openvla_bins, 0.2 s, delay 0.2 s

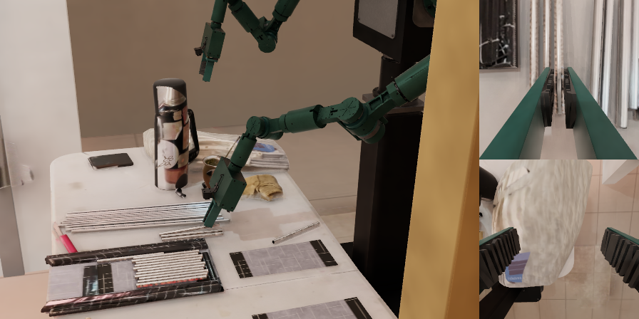R -119 -295 2253, -23 92 33, -20 -37 91, 80. L -84 168 1796, -42 86 28, -21 -40 89, 10. Camera 915, 0 -91 -41

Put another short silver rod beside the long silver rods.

128 128 128 128 128 128 255 128 128 128 128 128 128 67
